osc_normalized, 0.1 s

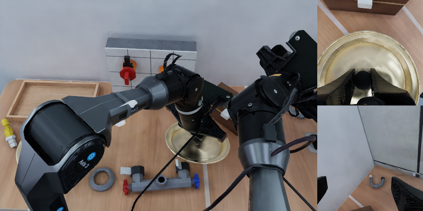R 287 -301 314, 70 -62 -36, -72 -62 -32, 92. L 279 -118 106, 14 -26 -96, -63 -77 12, 23. Camera -133 -41 702, 64 4 -77, 6 -100 0

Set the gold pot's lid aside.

[0.000, 0.000, 0.000, 0.000, 0.000, 0.000, -1.00, -0.064, -0.142, -0.031, -0.031, -0.002, -0.153, 1.00]
